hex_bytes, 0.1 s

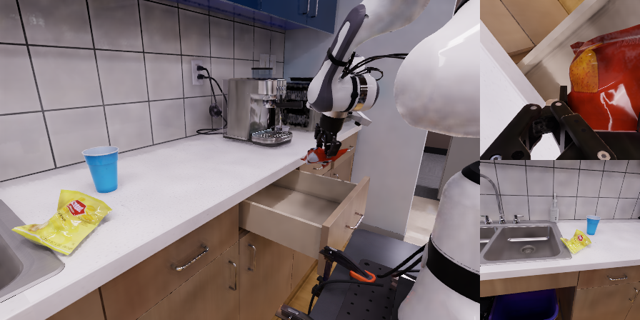R 291 277 904, -5 95 32, 19 32 -93, 56. Camera 508, 0 31 95, 100 0 0

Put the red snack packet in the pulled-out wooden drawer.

7F886690B8377FE7FF5B6
